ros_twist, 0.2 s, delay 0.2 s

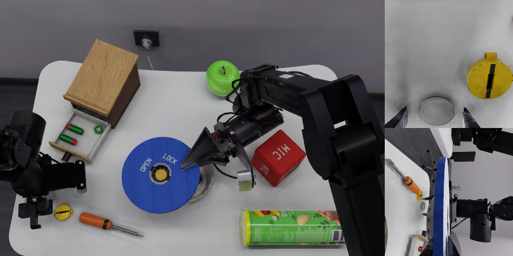R 289 -6 126, -51 85 -15, -4 14 99, 8. L 262 289 13, -1 1 -100, -99 -17 1, 44. Camera 7 0 865, 43 -2 -90, 0 -100 2

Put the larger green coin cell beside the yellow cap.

right_twist: {linear: {x: 0.000, y: 0.000, z: 0.000}, angular: {x: 0.00, y: 0.00, z: 0.00}}
right_gripper: {position: 0.000}
left_twist: {linear: {x: -0.001, y: -0.003, z: 0.031}, angular: {x: -0.28, y: -0.08, z: -0.02}}
left_gripper: {position: 0.045}
